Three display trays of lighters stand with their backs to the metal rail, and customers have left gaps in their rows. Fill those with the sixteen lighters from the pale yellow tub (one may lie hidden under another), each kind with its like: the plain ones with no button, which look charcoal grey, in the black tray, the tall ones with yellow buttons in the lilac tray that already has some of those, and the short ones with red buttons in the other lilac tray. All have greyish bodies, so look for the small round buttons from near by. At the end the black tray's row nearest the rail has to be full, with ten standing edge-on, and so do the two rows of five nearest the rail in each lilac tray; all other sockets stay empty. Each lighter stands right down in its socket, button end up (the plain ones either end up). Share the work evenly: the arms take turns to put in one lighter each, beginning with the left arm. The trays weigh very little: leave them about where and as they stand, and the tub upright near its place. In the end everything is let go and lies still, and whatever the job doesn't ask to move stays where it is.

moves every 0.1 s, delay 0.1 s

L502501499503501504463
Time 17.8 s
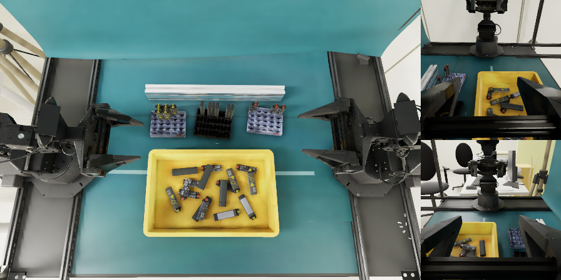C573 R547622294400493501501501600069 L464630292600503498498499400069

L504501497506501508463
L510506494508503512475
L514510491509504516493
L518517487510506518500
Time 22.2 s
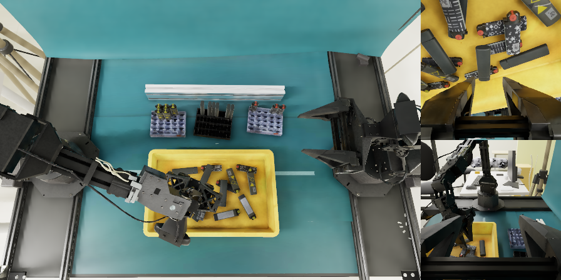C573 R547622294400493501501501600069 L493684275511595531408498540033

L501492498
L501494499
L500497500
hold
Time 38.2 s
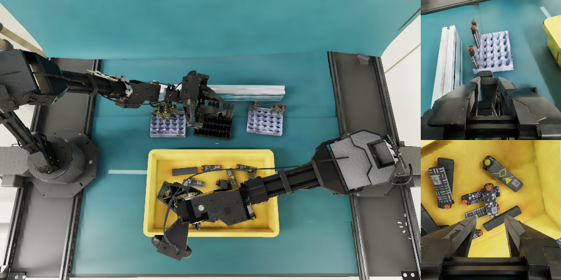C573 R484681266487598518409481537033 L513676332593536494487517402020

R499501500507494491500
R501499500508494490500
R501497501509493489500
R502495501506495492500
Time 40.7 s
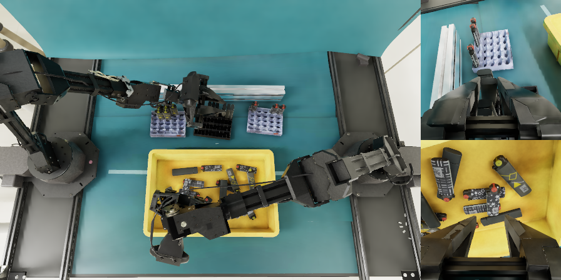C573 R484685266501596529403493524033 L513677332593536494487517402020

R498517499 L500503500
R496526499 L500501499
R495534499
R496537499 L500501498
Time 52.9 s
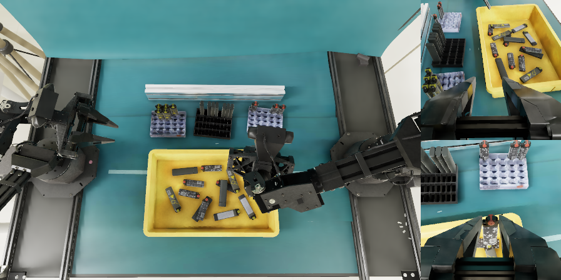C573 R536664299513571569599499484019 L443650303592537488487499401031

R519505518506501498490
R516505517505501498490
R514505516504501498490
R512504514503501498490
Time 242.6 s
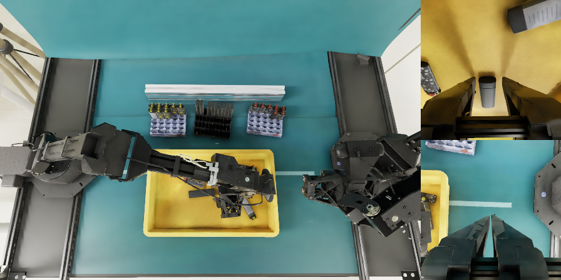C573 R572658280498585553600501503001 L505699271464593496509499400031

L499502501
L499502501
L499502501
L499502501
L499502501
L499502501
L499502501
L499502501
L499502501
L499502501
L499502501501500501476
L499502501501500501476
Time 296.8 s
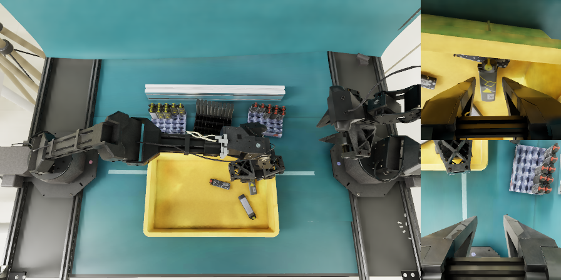C573 R569650302457590500501500600031 L534698281503598483599499514032

L500501498
hold
hold
hold
hold
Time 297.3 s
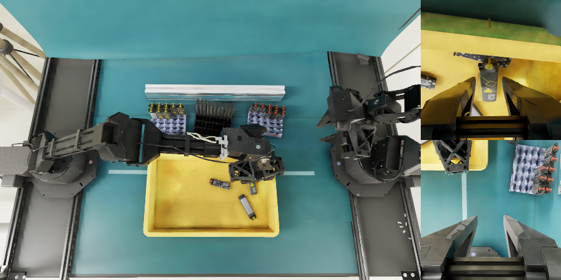C573 R569650302457590500501500600031 L534698280503598483599499513032

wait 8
L500500501500500500476
L500500501500500500476
L500500501500500500486
L500500500500500500490
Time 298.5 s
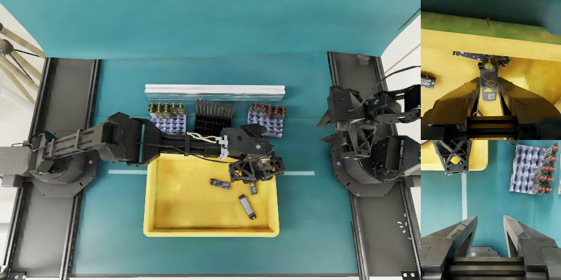C573 R569650302457590500501500600031 L534698280503598483599499513019

L500500500500500500490
L500500500500500500490
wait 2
L500489501
L499478502
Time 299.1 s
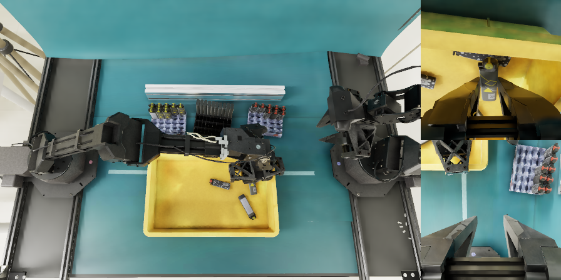C573 R569650302457590500501500600031 L534698280503598483599499513019

L490482490498499499490
L481487478496499498490
L481489475495499498490
L478491469495500499490
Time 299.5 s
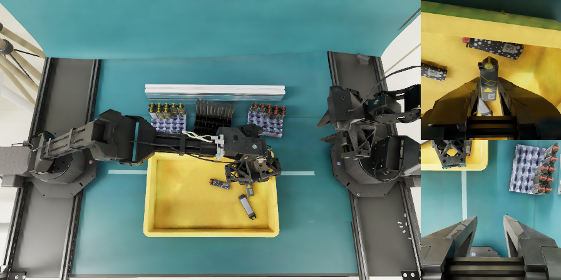C573 R569650302457590500501500600031 L530696277503598480599500513019

L475492466494500499490
L478492471495500498490
L477492471495500498490
L474493470495499499490
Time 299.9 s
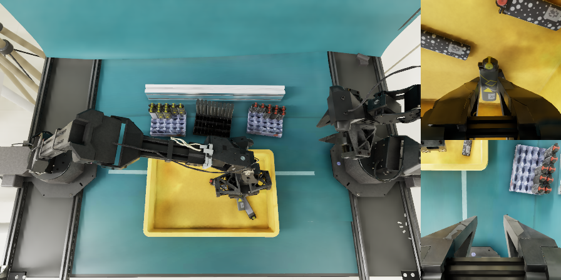C573 R569650302457590500501500600031 L522696266503597474599500513019

L476495473495499499490
L485495482497500499490
L492497492
L496501497
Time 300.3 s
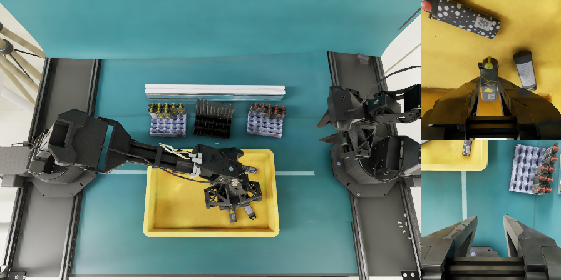C573 R569650302457590500501500600031 L516696259504596471599500512019

L498505499
L498507499
L496509499
L496508499500499501514
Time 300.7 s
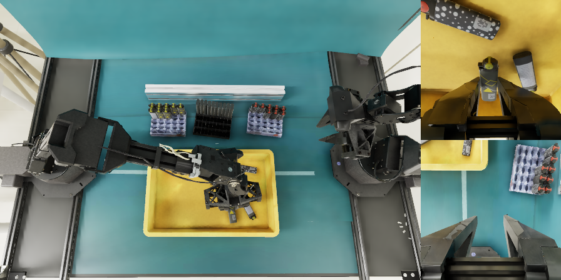C573 R569650302457590500501500600031 L517697259506595470599498513019

L495508499500499502514
L494507499500500502511
L494507499
L494507499
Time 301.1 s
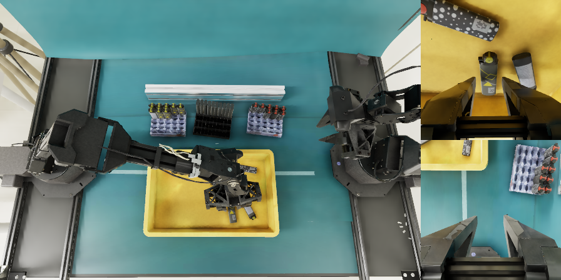C573 R569650302457590500501500600031 L517698260507595471599497513031

L494507499
L495505499
L498503500
L499502499
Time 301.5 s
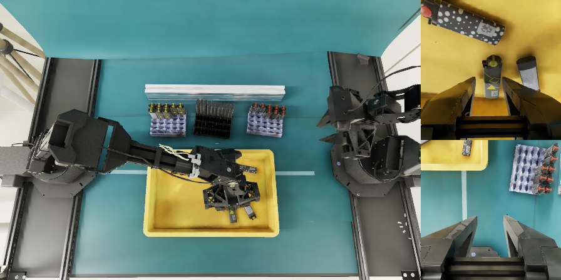C573 R569650302457590500501500600031 L516699260505595471599499513031

L499494500
L499485500
L499482507499500500500
L501479513
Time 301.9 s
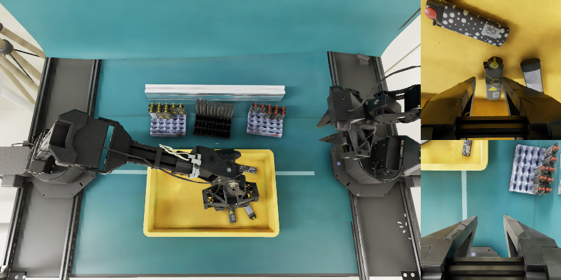C573 R569650302457590500501500600031 L514699260502596470599501512031

L503478516498499497500
L503479519498498497500
L503482518498498498500
L503483514498499498500
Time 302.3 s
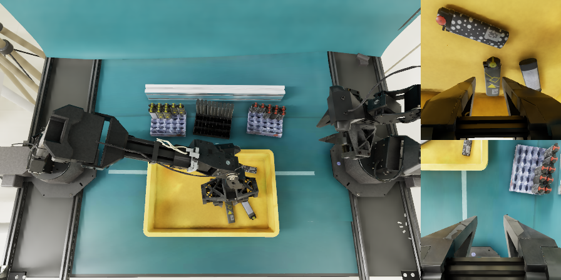C573 R569650302457590500501500600031 L514696263503595469599501512031

L502484513
L502484512499499497500
L502484512499499497500
L503485512499498497500
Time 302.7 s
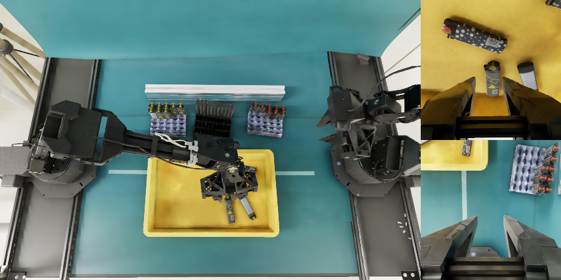C573 R569650302457590500501500600031 L514694266503595468599501512031

L503486509
L503487507
L504488505
L504488505
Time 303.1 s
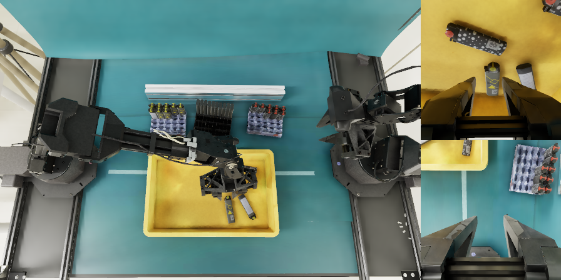C573 R569650302457590500501500600031 L514694267503594467599501512031

L504488505
L503490505
L502494502
L501497501
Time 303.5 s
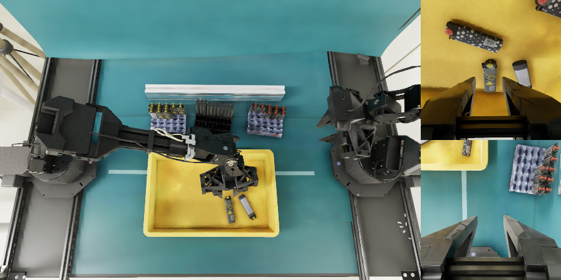C573 R569650302457590500501500600031 L514691269505594467599499513031

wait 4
L501505496
L501510493
L501515494
L498520495
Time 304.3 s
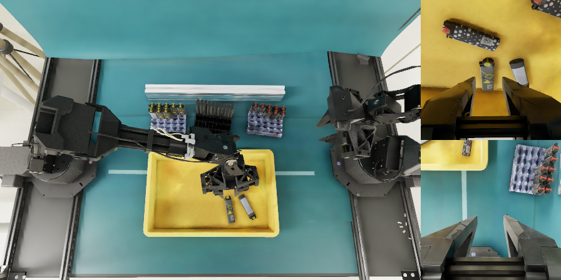C573 R569650302457590500501500600031 L516691269508594467599497514031

L496524495500501503500
L495525495500501504500
L495524495500501504500
L495522495500501503500
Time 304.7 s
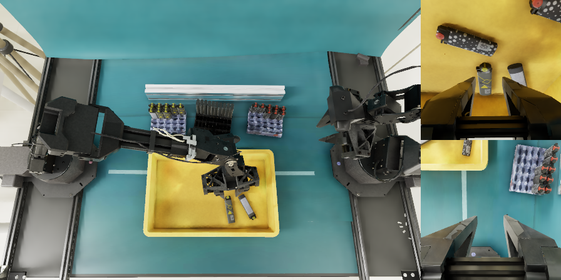C573 R569650302457590500501500600031 L516694268508594467599497514031

L495522496500501503500
L494522496500500503500
L494520496501500503500
L494517496501501503500
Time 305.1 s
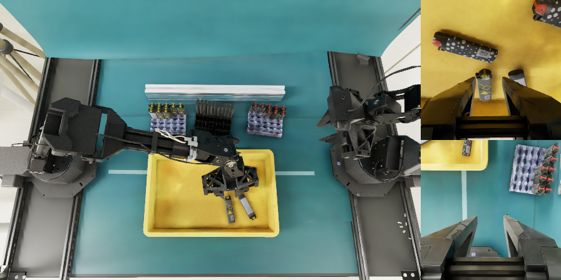C573 R569650302457590500501500600031 L516697268508594467599497515031

L494515496500501503500
L494515495500501504500
L495514496500501503500
L495513496500501503500
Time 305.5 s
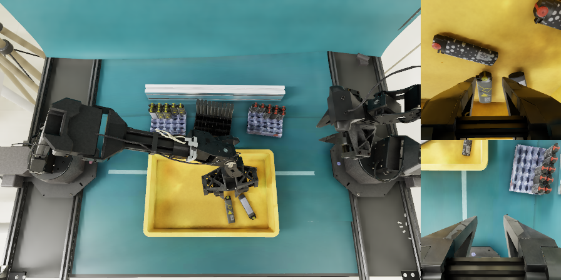C573 R569650302457590500501500600031 L516698268508594467599497514031

L496509497
L497506498
L498503498
L498503498
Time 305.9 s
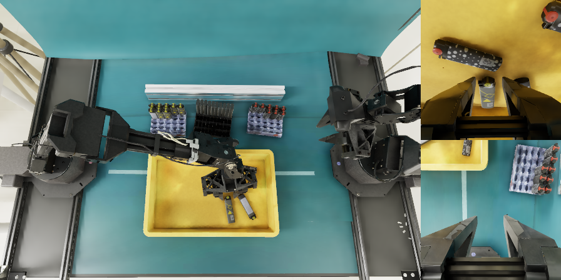C573 R569650302457590500501500600031 L515699268506594466599499514031

L498503498
L498503499
L499502499
L499502499
L499502499
L498503499
L499502499
L499502499
L498503499
L499502499
L499502499
L498503499501500501476
L498503499501500501476
L500502500501500500486
L500502501501500500489
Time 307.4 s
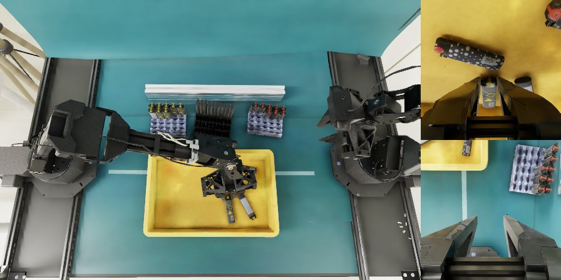C573 R569650302457590500501500600031 L515699267505594466599499513019

L499503501501500500489
L499503501501500500489
L500502501
L500502501
L500490501
L500477501
L496472505507501500490
L494467509513501499490
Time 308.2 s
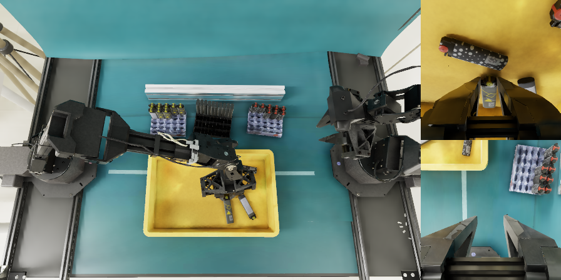C573 R569650302457590500501500600031 L513699267502595468599502513019

L487457519518502496490
L477451527520502496490
L468450535520502497490
L464452539520502497490
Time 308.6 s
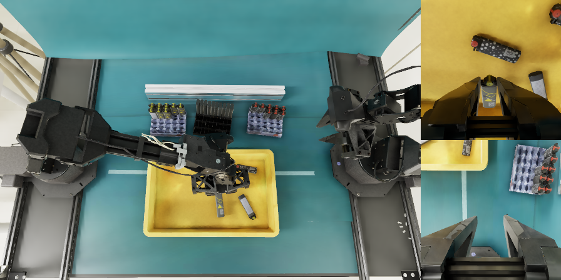C573 R569650302457590500501500600031 L506690273500599488600501510019

L466459537517501497490
L470464532515501497490
L472469529514501498490
L482477520509500498490
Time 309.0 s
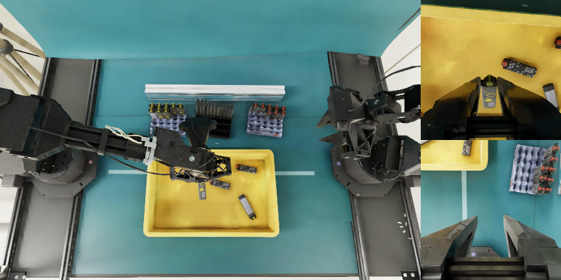C573 R569650302457590500501500600031 L492678285500599511600499506019

L483478520509500498490
L479476523512500498490
L474473527514500498490
L473474528515501498490
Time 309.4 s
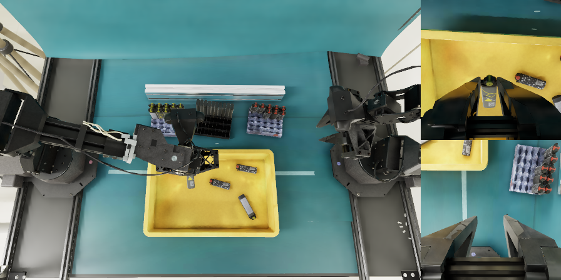C573 R569650302457590500501500600031 L484672291500597523600499504019

L476477527516501498490
L479480524515501498490
L487485517510500498490
L490487515510500498490
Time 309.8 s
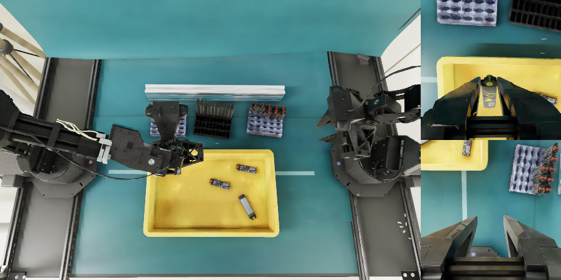C573 R569650302457590500501500600031 L477667297501592538600499502019

L490489516511500499490
L490489515511500499490
L492490513510500498490
L494491511508500498490
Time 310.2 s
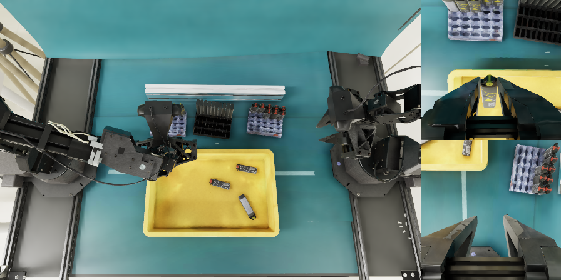C573 R569650302457590500501500600031 L473666301501588548600499500019

L495491510510500499490
L495492510512501499490
L495493511514501499490
L496494509511500499490
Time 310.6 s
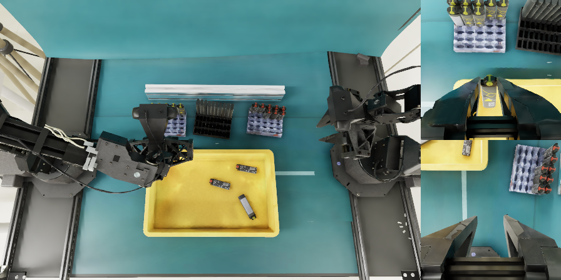C573 R569650302457590500501500600031 L472665303501582557600499499019

L498496509513500499490
L499496509517501499490
L500498507514501500490
L500498505508501500490
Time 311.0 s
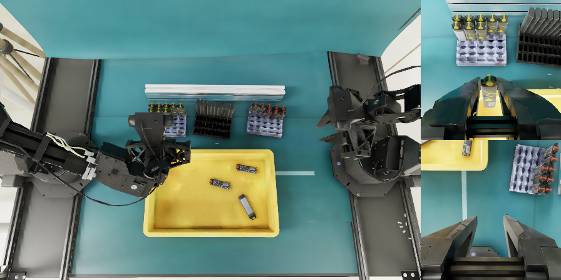C573 R569650302457590500501500600031 L471664304503571570600499496019

L500498505503499500490
L500498505
L501498505
L501498505
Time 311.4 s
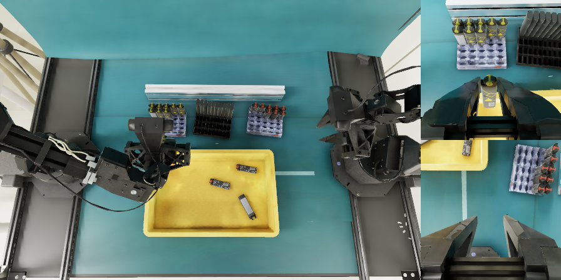C573 R569650302457590500501500600031 L470664304503570571600500496019

L501498504
L501499503
L501499503
L501499502
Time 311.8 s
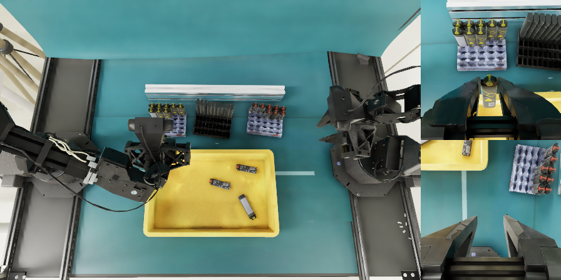C573 R569650302457590500501500600031 L471664305503570572600500496019

L501499502
hold
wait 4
L502501514505501500490
L505500529510501499490
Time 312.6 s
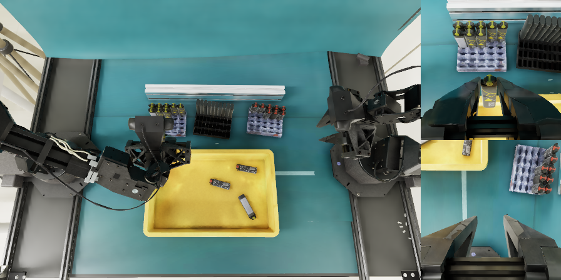C573 R569650302457590500501500600031 L471663306503568573600499496019

L505501540513500500490
L504506543518500500490
L504510541521500500490
L502512539521501501490
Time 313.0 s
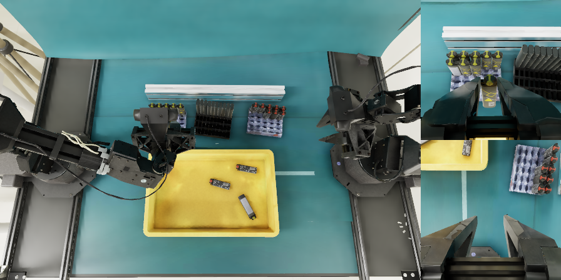C573 R569650302457590500501500600031 L474664320504553585600498497019

L500511535519501501490
L498510530515501501490
L497510519509501502490
L495511512504500502490
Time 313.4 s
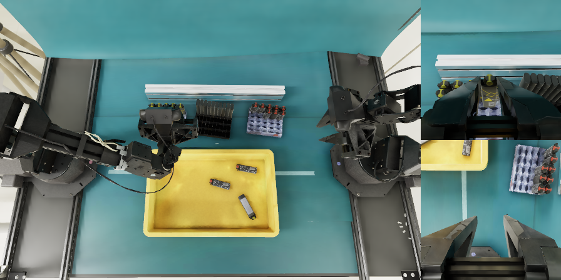C573 R569650302457590500501500600031 L475667330504537593600498496019

L495512505
L494514502
L494513501
L493512501
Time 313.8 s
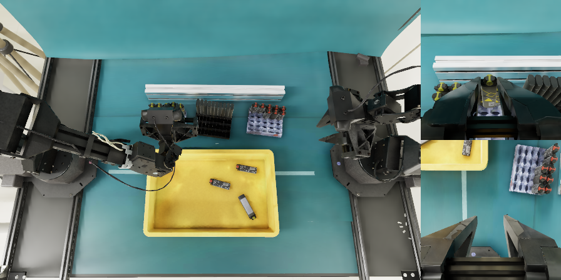C573 R569650302457590500501500600031 L474671332504535593600498496019

L494509501
L494509501
L495510501
L495510501
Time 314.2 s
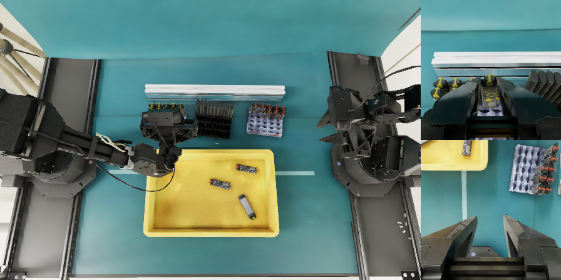C573 R569650302457590500501500600031 L474674332504535593600498496019

L494509501
L495505501
L495503501
L495502501
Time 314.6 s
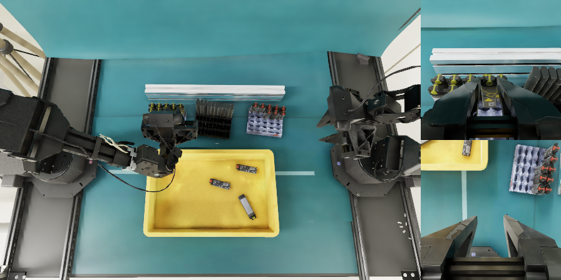C573 R569650302457590500501500600031 L474676332504535593600498496019

L495502501
L495502501
L496501501
L497500500
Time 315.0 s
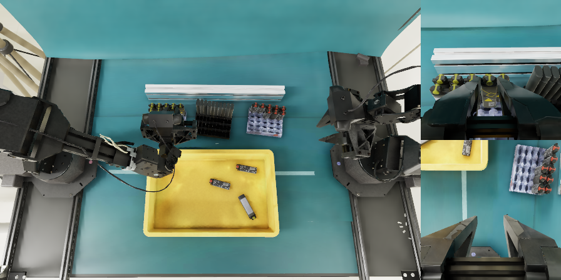C573 R569650302457590500501500600031 L473676332504535594600499496019

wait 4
L500500500
L499501500
L500503500
L500506500
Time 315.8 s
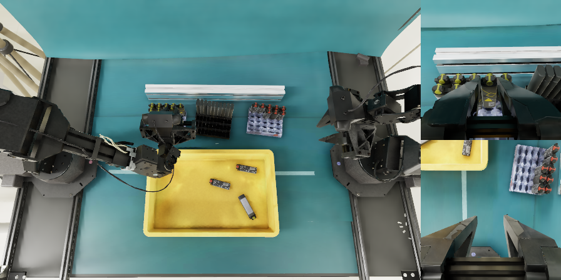C573 R569650302457590500501500600031 L473676332504535594600499496019

L500508499
L500507499
L500505499
L501504499
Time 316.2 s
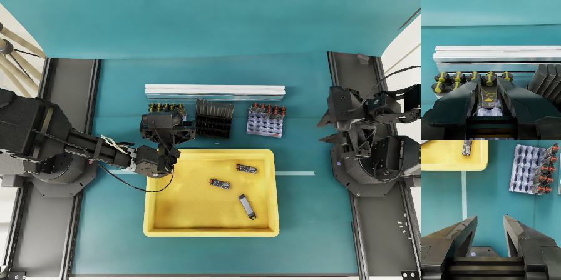C573 R569650302457590500501500600031 L472677332503535594600499497019

L501504499
L501504499
L501502499
hold
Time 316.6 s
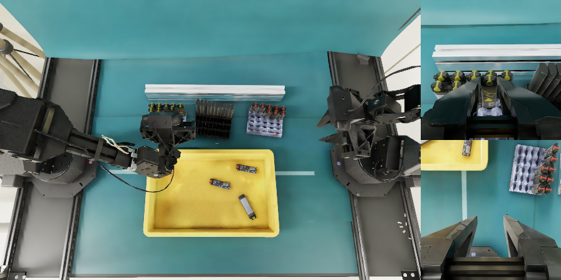C573 R569650302457590500501500600031 L472678332504535594600499497019

hold
hold
L500500500500501500514
L500500500500501500514
L500499500500500500511
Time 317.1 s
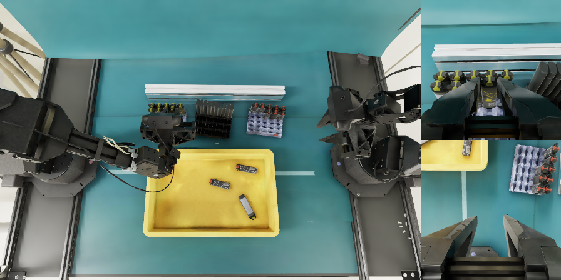C573 R569650302457590500501500600031 L473679332504535594600500496030

L500498500
L500493498499503501500
L500489497498507503500
R489502497499501498500 L496478492495513505500
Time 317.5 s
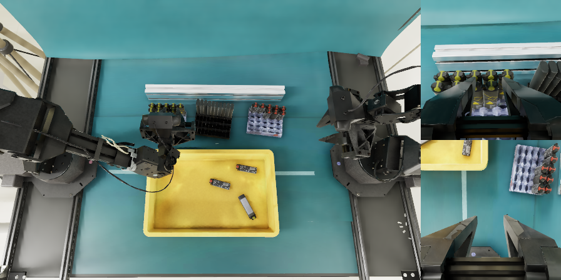C573 R569650302457590500501500600031 L472678332506536593600502493031

R478502494499501497500 L493470488493517506500
R468507489499502492500 L490468485493518506500
R463509488499503489500 L488471484493516505500
R465511489499503488500 L487475485494514504500
